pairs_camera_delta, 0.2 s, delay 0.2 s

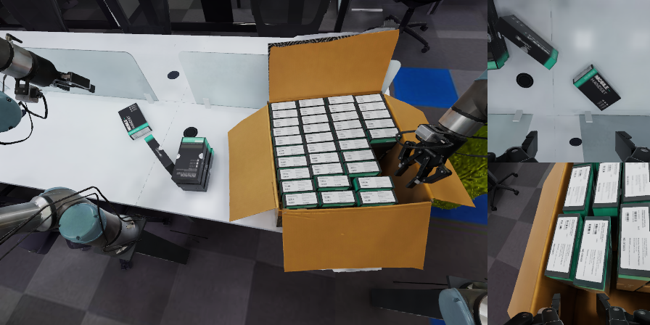R 477 48 659, -26 75 61, -18 -65 73, 44. L -525 -238 721, 15 3 99, -98 -10 15, 87. Camera 879, -10 -48 -87

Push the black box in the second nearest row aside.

R: position x=+2 y=+22 z=+24 rotation rx=-2.7 ry=+8.8 rz=+7.0 grip=-12
